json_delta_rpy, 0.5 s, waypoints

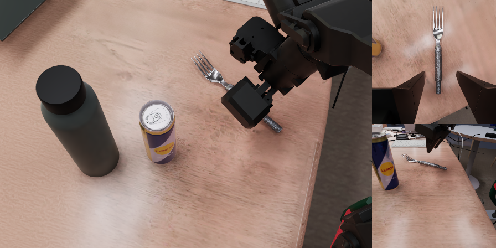R 265 -123 78, 29 -3 -96, -13 -99 -1, 51. Camera 153 224 701, 25 -33 -91, -80 -61 0

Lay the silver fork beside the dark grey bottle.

{"arm": {"position": {"x": 21.5, "y": 0.0, "z": -61.0}, "rotation": {"roll": 0.1, "pitch": -0.1, "yaw": -0.1}}}
